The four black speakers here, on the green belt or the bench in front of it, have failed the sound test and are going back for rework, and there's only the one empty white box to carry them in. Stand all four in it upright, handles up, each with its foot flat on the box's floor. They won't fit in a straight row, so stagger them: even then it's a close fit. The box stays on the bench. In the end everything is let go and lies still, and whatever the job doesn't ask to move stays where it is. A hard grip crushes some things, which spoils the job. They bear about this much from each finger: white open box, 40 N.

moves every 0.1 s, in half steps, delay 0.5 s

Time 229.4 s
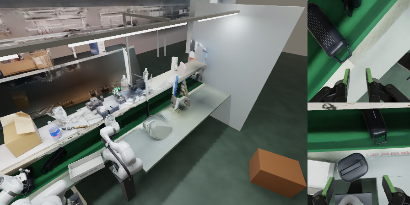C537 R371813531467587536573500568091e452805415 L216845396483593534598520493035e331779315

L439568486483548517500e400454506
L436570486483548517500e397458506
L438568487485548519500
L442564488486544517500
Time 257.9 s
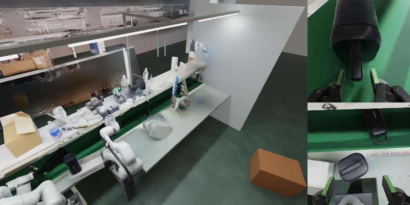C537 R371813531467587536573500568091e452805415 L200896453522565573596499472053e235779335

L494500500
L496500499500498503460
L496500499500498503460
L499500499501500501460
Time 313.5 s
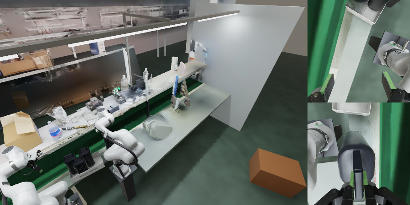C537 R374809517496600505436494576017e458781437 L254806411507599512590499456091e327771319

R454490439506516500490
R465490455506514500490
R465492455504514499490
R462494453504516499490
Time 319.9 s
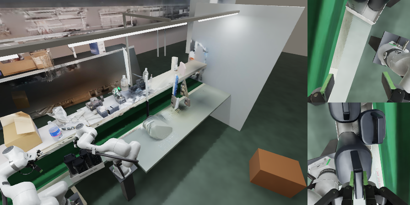C537 R340812477494599516448484584018e453779433 L254806411507599512590499456091e327771319

R498514484494498500490
R498510487
R500508489
R501508490
R504508493
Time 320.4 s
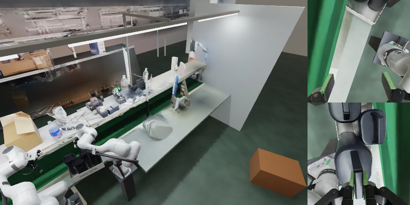C537 R340813477494599515447484584018e454779433 L254806411507599512590499456091e327771319

R503502497
hold
R503492500
R501490501
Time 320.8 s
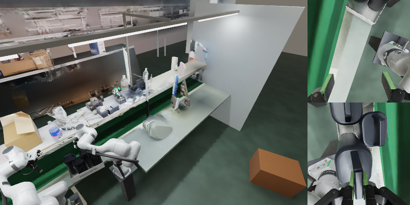C537 R339814476493599514447485583018e454779433 L254806411507599512590499456091e327771319

R501490501
R501490501
R501490501
R501490501
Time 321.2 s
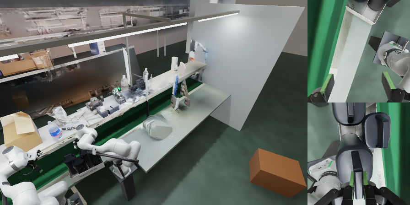C537 R339815475494599513446486583018e454779434 L254806411507599512590499456091e327771319

R503492500
R503492500
R501514501
R501538501500500497490
R501560501
R501582501
R501574501
R500574503
R500570503
R499568504500500500490
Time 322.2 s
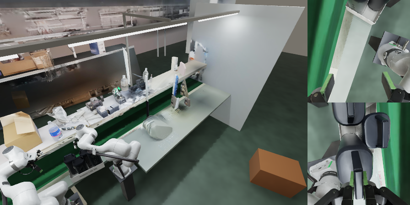C537 R339816475494599513447486583018e454779434 L254806411507599512590499456091e327771319

R500556503
R500550503
R499546504
R500544503
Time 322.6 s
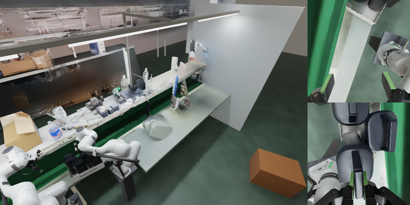C537 R340823475496599512446488583018e455780434 L254806411507599512590499456091e327771319

R500542503
R500536503
R500536503
R500538503
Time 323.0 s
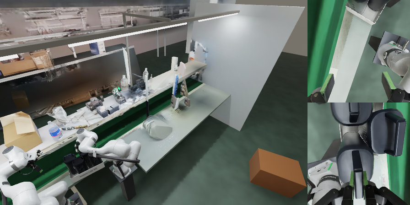C537 R340828475497599512446488583018e455780434 L254806411507599512590499456091e327771319

R500536503
R499532504
R499528504
R499524504
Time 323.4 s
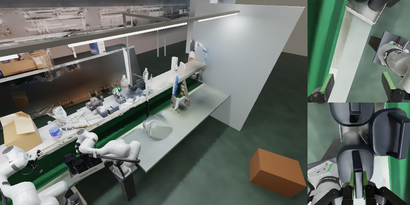C537 R340831475498599512446489583017e456780434 L254806411507599512590499456091e327771319

R499522504
R499522504
R499520504
R500514506501500501528
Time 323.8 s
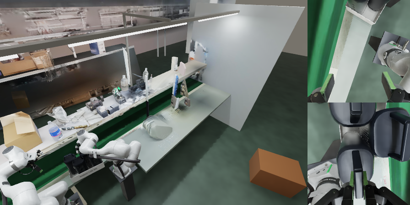C537 R340833474498599512446489583017e456780434 L254806411507599512590499456091e327771319

R499510504501500501528
R500510506500500500528
R503510503500502497524
R511514500497502494515
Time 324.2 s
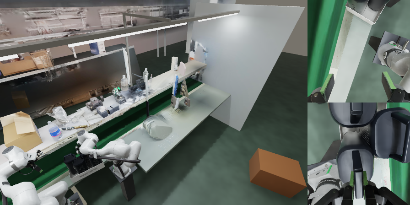C537 R340835474497599512446489583017e456781434 L254806411507599512590499456091e327771319

R510512498497502494506
R508508497
R506504497
R506500497
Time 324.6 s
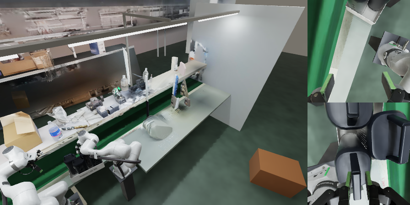C537 R338834475494599513446486583035e457782434 L254806411507599512590499456091e327771319

R504500496
R504498496
R506498497
R503498497
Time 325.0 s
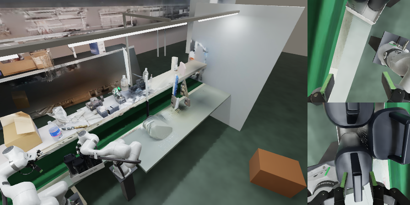C537 R339836475495599513447487584045e457782434 L254806411507599512590499456091e327771319

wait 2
R499496499
R499496499
R497496500
hold
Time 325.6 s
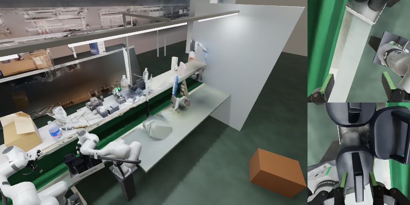C537 R340836475496599512447488584045e457782434 L254806411507599512590499456091e327771319

hold
hold
hold
hold
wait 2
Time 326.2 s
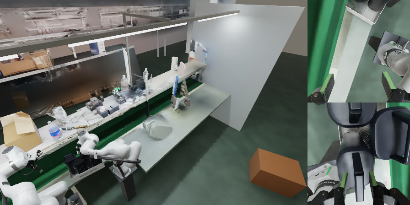C537 R339836475497599512447488584045e457782434 L254806411507599512590499456091e327771319

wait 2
R506458506
R510416510
R530390532501498501540
R551382557503498500540
R569390575503496500540
R579400582503496500534
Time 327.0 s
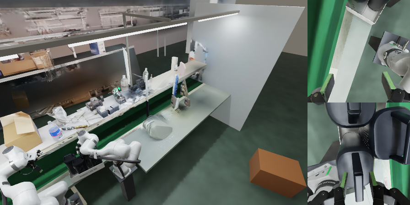C537 R339836475497599512447489584045e456781434 L254806411507599512590499456091e327771319

R559434560504496501524
R537464536504496501515
R519488518504496501506
R513498512506496500500
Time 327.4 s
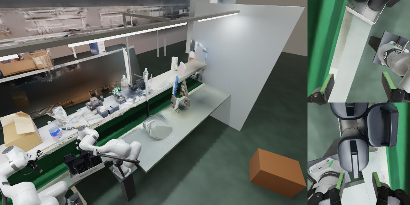C537 R343821478497599511448489585062e456781434 L254806411507599512590499456091e327771319

R512500514504496499500
R510500513504496499500
R509500511
R506502508
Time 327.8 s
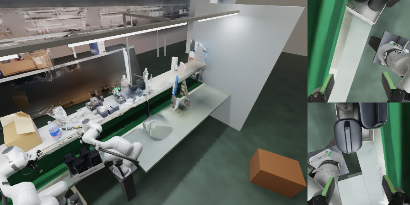C537 R351811486496599510448489585091e456782434 L254806411507599512590499456091e327771319

R504502504
R501504501
R500504500
R500506500
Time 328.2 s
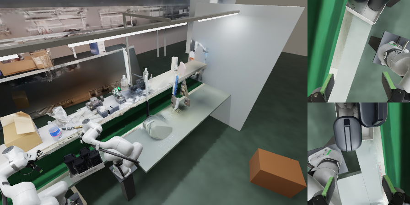C537 R352811486497599512447489584091e457782434 L254806411507599512590499456091e327771319

R500504500
hold
hold
hold
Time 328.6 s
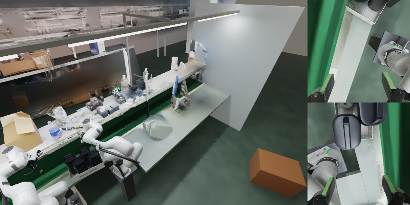C537 R352810487497599512446488584091e457782434 L254806411507599512590499456091e327771319

hold
hold
hold
hold
hold
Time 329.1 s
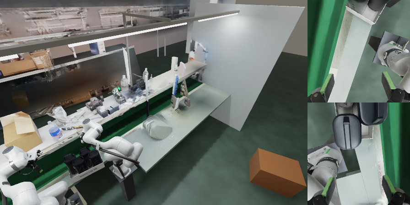C537 R352811487497599512446488584091e457783434 L254806411507599512590499456091e327771319

hold
hold
hold
hold
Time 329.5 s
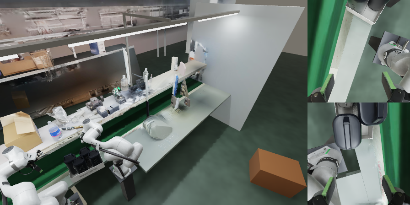C537 R352811487497599512446488584091e457783433 L254806411507599512590499456091e327771319

hold
hold
hold
hold
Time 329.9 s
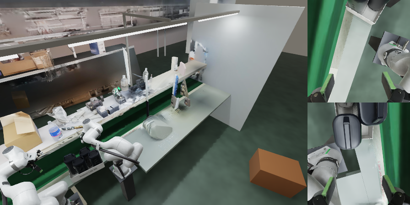C537 R352811487497599512446488584091e457783433 L254806411507599512590499456091e327771319

done
